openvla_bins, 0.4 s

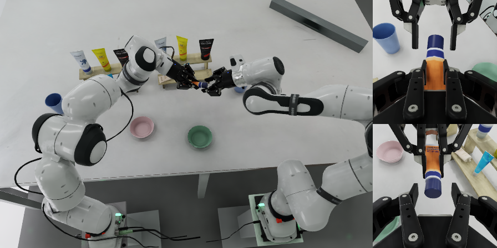R 86 -174 1120, -72 10 69, 28 -87 42, 56. L 47 -178 1130, 79 43 44, -23 87 -43, 25. Camera 1143, -2 -45 -89

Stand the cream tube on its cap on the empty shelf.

145 120 101 128 128 128 163 128 129 127 128 128 128 0
